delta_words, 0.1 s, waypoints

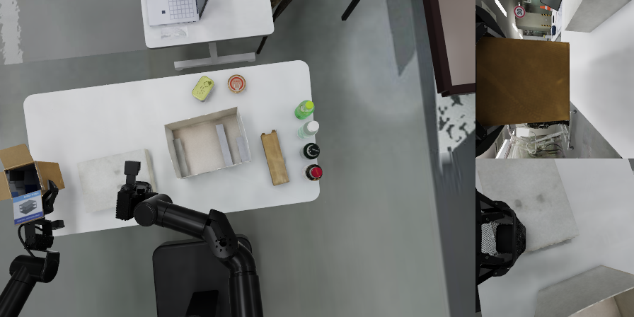R -353 1230 -34, -9 97 22, 99 11 -8, 52. L -719 1193 -16, -29 26 92, -95 0 -30, 104. Camera 1366, 1 100 6, 100 -1 0

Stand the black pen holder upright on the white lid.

R down 1 tipaway 0 open 10 L left 16 down 1 away 25 ccw 2 close 41
